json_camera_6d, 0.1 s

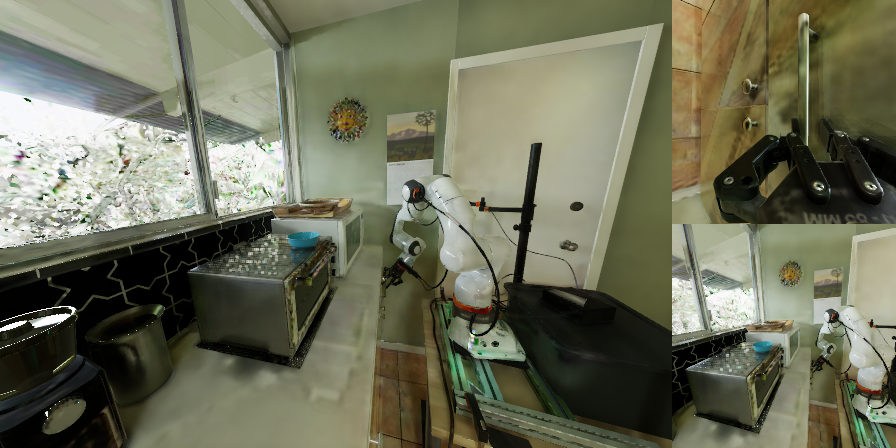R 297 368 1198, -65 76 -5, -76 -64 7, 29. Camera 480, -4 -98 -20
{"arm": {"position": [0.297, 0.368, 1.198], "rotation": [-0.021, -0.085, -0.996, -0.763, -0.642, 0.071], "gripper": 0.029}}

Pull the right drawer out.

{"arm": {"position": [0.297, 0.374, 1.203], "rotation": [-0.027, -0.069, -0.997, -0.778, -0.625, 0.064], "gripper": 0.030}}
